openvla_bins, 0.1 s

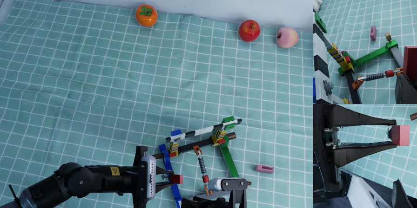R 80 219 727, -58 -9 81, 80 12 59, 27. L 26 173 772, 85 8 52, -4 99 -9, 19. Camera 1022, 0 -42 -91

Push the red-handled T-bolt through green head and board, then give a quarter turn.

128 128 128 128 128 128 66 127 134 131 131 128 133 0
